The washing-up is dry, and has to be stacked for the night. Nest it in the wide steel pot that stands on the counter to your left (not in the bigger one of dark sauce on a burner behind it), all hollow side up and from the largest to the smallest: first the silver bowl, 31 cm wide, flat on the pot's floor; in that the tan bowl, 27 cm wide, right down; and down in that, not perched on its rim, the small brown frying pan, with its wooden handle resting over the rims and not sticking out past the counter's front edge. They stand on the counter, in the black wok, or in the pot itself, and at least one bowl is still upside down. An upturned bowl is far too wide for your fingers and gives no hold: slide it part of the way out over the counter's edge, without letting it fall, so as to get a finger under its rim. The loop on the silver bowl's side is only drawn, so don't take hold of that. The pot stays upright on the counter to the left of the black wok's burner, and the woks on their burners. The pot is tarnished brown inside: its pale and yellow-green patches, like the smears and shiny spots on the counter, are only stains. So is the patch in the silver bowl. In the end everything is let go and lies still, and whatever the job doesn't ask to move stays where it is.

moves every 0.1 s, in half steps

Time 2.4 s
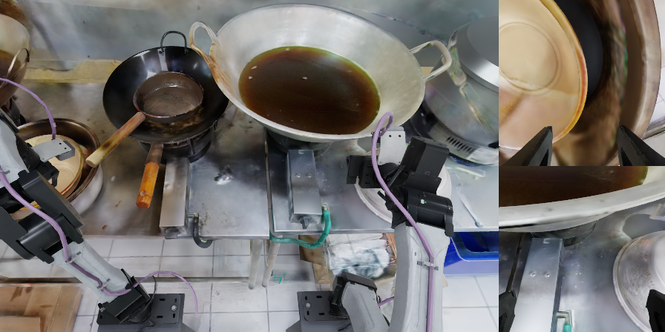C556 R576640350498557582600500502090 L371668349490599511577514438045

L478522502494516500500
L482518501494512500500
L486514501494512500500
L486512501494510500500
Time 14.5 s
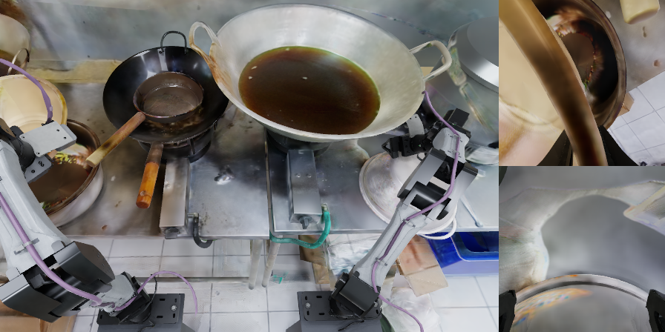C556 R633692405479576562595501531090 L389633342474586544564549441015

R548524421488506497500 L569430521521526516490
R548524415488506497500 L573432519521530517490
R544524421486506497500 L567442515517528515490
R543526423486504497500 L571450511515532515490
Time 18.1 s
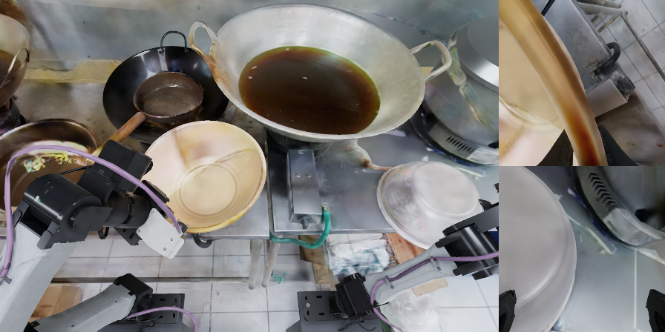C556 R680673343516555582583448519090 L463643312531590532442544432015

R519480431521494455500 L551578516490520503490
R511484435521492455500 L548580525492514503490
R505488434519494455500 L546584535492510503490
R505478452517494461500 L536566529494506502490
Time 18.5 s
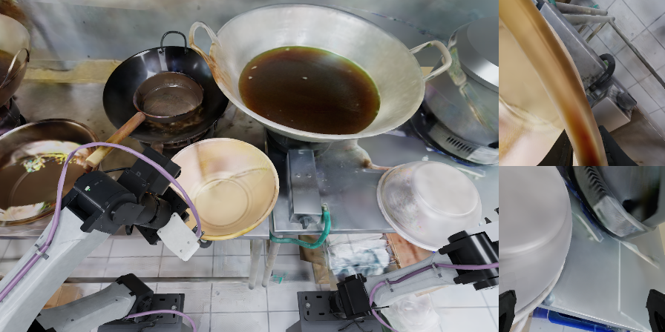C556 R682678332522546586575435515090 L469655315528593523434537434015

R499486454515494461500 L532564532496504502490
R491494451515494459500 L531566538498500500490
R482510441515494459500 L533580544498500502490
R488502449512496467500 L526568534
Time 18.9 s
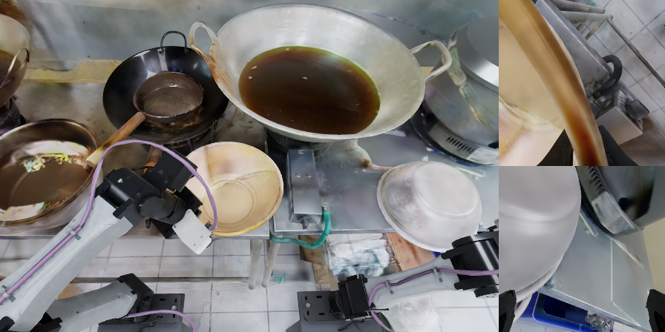C556 R681683324526537589566426512090 L473664321526594522433534433015

R487502453511498463500 L521566538498496500490
R481508457511496461500 L519564543502492498490
R467528450511496463500 L520576554502488498490
R477516458508498468500 L515564541500490498490
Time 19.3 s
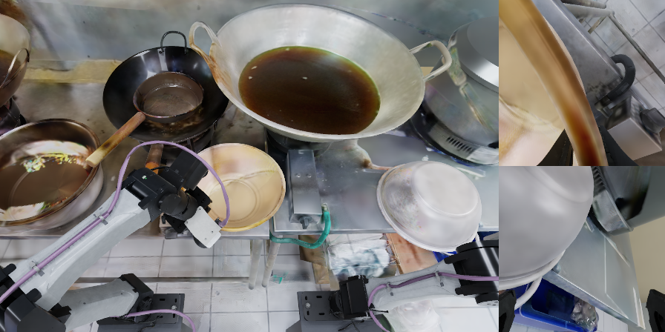C556 R677688317531530590555417509090 L476673327524595523434533432015

R477518458506498466500 L509562547500488498490
R467530462506498466500 L508558555502488496490
R455546457508498470500 L510566563504488496490
R447554454508500470500 L509572567502490496490
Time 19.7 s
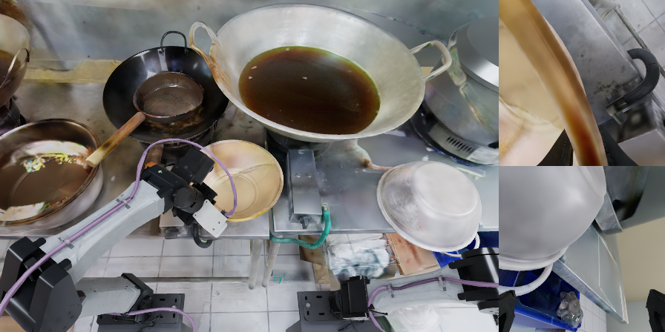C556 R672694310534523591544410506090 L477682336522594525438533429015

R445548458507498464500 L507570567502494496490
R450534468505496464500 L508556559
R445530480503494464500 L508552553
R441526490503494464500 L511546543
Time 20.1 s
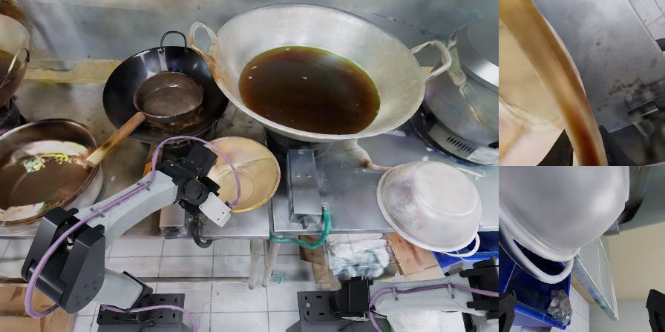C556 R664702306536516592532405504090 L478690346520594527440533427015

R438524496502494468500 L510540535500502494490
R444518502502492474500 L508534525498502494490
R456506505502492476500 L509524515498504494490
R461502507501494480500 L509516509501504492490
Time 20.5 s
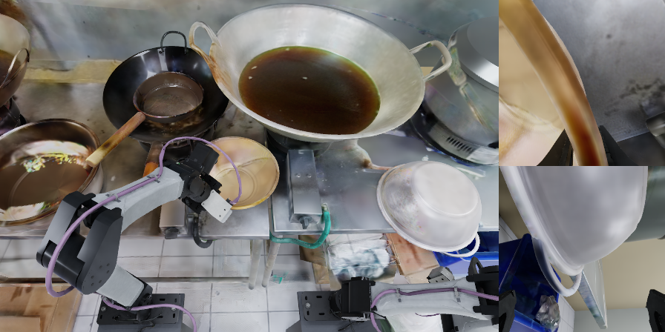C556 R657705307534511593521402503090 L478696351519594527440533427015

R463506507501494486500 L510512505499504492490
R466506506501496490500 L508512503499502492490
R472504506501496492500 L506514500496502494490
R472506506502496494500 L504516496496502494490
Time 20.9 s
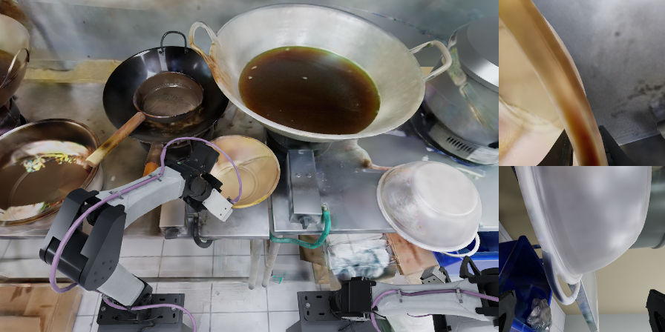C556 R654706307533509594516401504090 L478696352520594528440534428015

R472508506 L504514496496502494490
R472508506502498496500 L504514496496502494490
R474504506 L504516496494502494490
R480502503 L503514492494502494490
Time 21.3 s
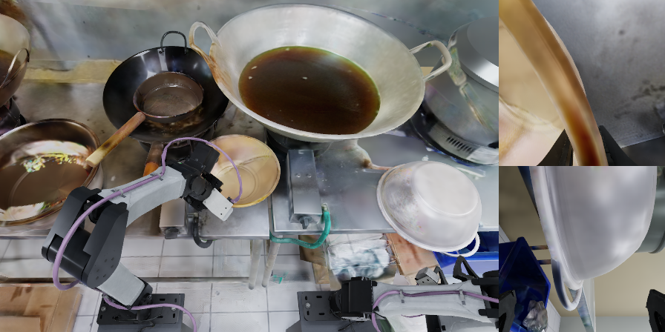C556 R651708308532507595512401504090 L479697353520594528440535428015

R486498501 L503512490494502494490
R488498501 L503510488494502496490
R488500501 L503510488494502496490
R488502501502500506500 L503510488494502496490
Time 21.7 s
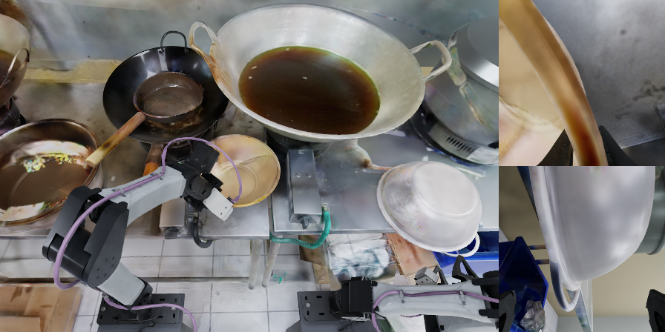C556 R650707308532507595511401504090 L479697354521594528440535428015

R490502499502500506500 L503510488494502496490
R494502500 L501510490494502496490
R496500500 L499510490
L499510492
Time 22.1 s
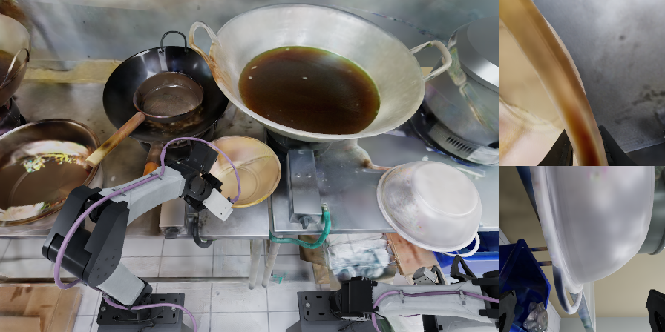C556 R649708308531507595513401503090 L479698353523593527440536428015

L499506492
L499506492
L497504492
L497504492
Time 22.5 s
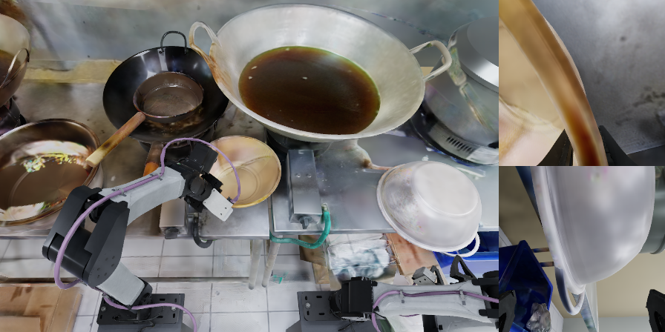C556 R649708308531507595515401503090 L479698353524593527440536428015

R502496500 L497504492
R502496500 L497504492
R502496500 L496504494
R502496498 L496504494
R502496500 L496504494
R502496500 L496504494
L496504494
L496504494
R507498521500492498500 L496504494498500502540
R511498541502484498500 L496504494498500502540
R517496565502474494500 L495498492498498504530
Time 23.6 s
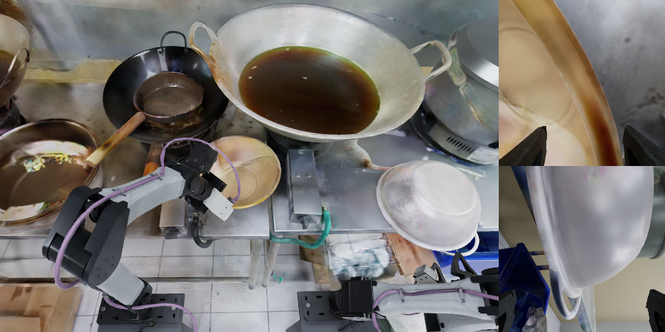C556 R650707310529507596513401503090 L480698354525593528440537429053

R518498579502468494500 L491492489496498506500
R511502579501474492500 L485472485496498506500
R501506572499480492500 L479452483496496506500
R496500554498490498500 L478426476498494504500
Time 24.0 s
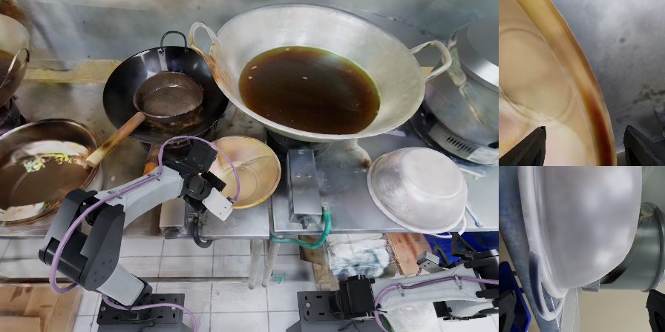C556 R651703325511505599502400504090 L480694353525593527440537429054

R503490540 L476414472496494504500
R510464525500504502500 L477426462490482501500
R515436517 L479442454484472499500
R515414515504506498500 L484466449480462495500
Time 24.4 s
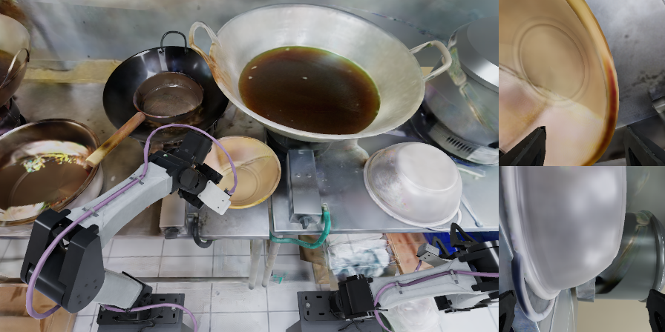C556 R651699329509504600502400504090 L479682351527591530444540428054

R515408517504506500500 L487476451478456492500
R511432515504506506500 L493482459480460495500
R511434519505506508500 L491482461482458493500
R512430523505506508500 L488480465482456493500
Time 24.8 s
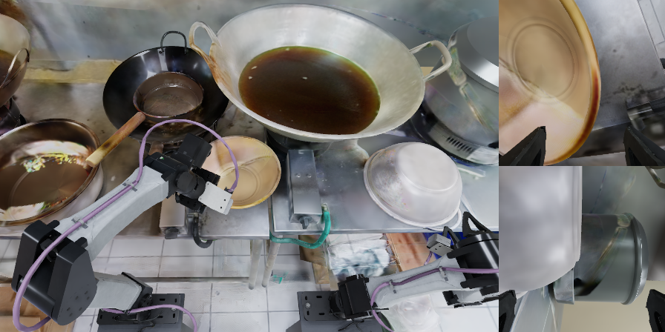C556 R651685331508502600498400502090 L478679345527592528459537416054

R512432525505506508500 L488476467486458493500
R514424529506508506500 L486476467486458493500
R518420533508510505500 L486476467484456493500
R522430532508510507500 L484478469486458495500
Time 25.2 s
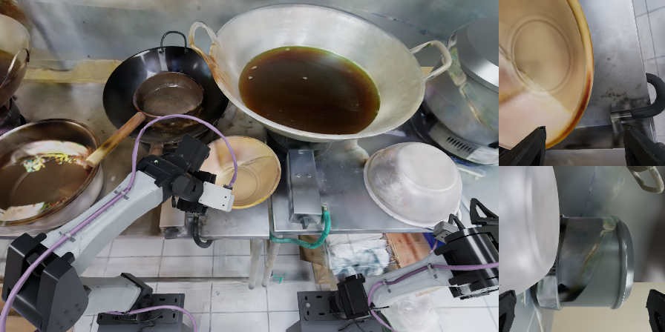C556 R650674335506499600498400499090 L478675342528592528477535409054

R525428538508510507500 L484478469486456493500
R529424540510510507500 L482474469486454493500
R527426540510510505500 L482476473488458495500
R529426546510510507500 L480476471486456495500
